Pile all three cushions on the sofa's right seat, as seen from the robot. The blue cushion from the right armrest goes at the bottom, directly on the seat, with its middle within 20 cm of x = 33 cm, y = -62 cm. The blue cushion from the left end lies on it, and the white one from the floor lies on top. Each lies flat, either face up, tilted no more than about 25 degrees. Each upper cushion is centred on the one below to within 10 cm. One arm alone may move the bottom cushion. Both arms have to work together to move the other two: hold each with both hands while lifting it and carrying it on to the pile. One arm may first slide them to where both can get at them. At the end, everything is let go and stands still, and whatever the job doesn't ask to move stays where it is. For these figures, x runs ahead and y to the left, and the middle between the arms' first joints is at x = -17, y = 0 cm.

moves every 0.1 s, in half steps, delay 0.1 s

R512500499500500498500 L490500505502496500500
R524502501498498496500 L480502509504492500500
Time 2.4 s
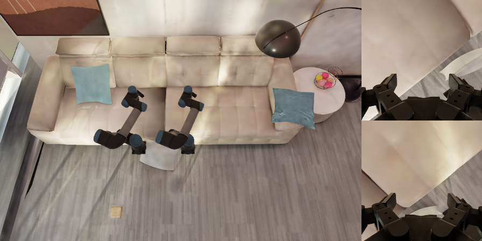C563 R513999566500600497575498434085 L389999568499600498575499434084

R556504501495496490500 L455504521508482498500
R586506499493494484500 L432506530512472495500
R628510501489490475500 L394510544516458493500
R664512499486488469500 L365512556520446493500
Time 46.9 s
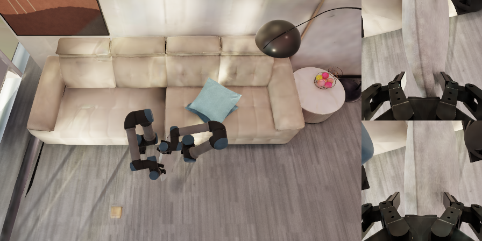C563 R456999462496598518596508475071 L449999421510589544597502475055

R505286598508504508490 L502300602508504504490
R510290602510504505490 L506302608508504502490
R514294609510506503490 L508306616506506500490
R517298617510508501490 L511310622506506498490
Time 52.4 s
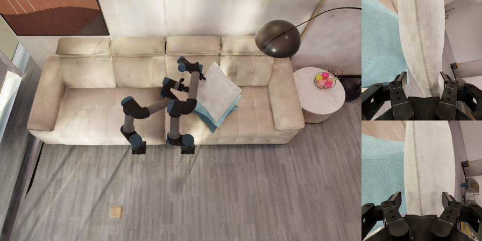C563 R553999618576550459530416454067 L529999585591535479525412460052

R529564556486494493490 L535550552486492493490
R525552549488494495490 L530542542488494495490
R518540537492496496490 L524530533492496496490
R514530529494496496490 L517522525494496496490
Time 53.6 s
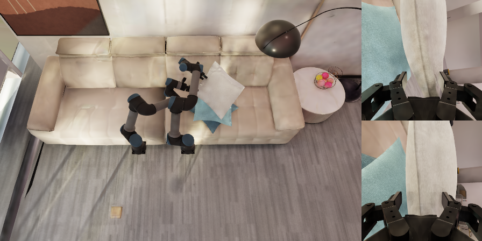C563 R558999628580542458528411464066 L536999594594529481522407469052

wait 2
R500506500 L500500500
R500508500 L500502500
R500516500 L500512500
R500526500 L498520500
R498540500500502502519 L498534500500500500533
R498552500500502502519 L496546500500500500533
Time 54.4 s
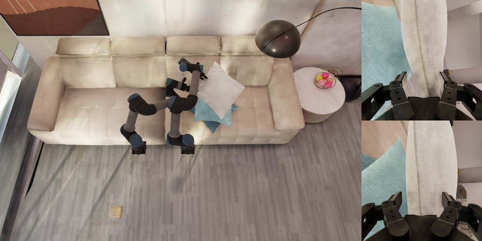C563 R558999628580542458528411464066 L536999595594529481523407470052

R496564500500502502519 L496556500500500500533
R496572500500502502519 L494564500500500500533
R496578500500502500519 L494570500500500500526
R496578500500500500506 L494574498500500500511
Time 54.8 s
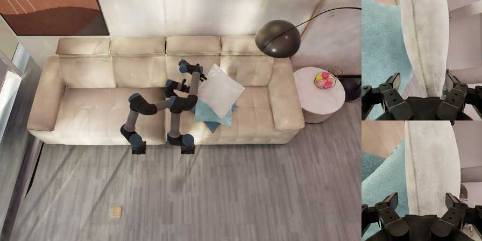C563 R558999629580543457528411464085 L535999595594529481523407470084

R496578500 L494576498
R496578502 L494578498
R494576502 L490576499
R492576502 L488572501
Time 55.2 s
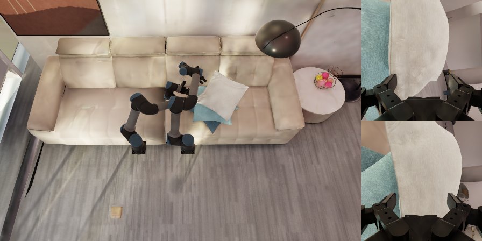C563 R558999629580543457528411463085 L535999595594529481523407470084

R486566507 L480562501
R480556509 L472554504
R469540514 L462540504
R459528518 L452528507
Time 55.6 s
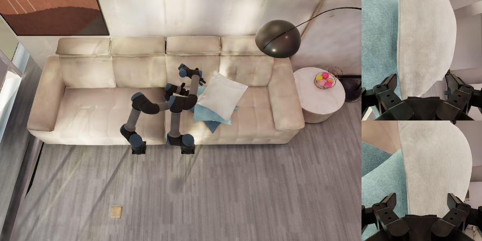C563 R557999629580543458528411463085 L533999595594529481523407470084

R445512527 L436516510
R436498534 L425506512
R422482540 L409492515
R410470547 L397482518
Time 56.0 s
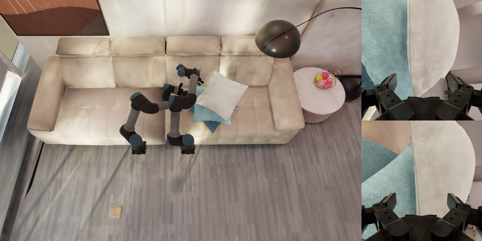C563 R550999633580543457528411464085 L525999597594529481523407470084

R407462547 L395476518
R407460547 L397474516
R422466538 L415476513
R438472532 L432478508
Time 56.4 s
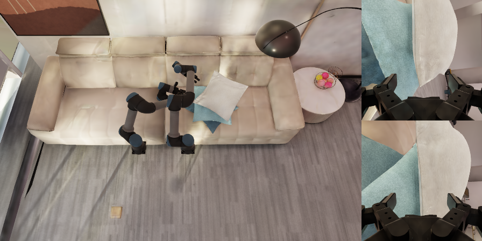C563 R541999638580543457528411464085 L515999600594529481523407470084

R459480520 L454484505
R475488511 L472488500
R484492507 L484492499
R492496502 L490492497
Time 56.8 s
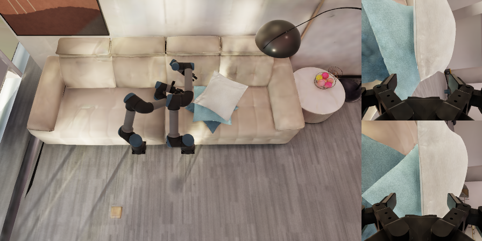C563 R535999641580543457528411464085 L508999601594529481523407470084

R494498502 L494494496
R496498502 L496494496
L498494496
L498496496
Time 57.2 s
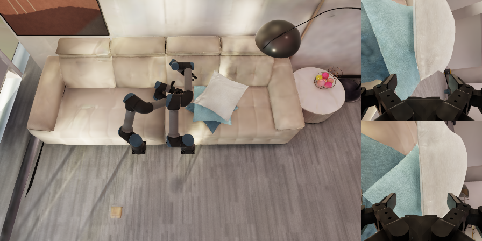C563 R534999641580543458528411464085 L508999601594529481523407470084

hold
hold
hold
hold
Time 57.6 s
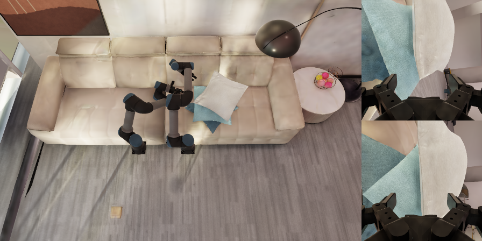C563 R534999641580543458528411464085 L507999600594529481523407470084

hold
hold
hold
hold
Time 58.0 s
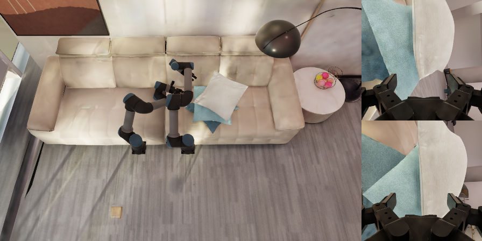C563 R534999641580543458528411464085 L507999600594529481522407470084

hold
hold
hold
hold
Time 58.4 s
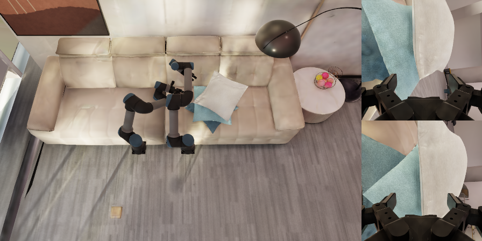C563 R534999641580543458528411464085 L507999600594529481522407470084

hold
hold
hold
hold
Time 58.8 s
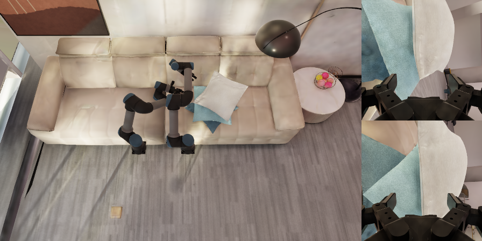C563 R534999641580543458528411464085 L507999600594529481522407470084

done
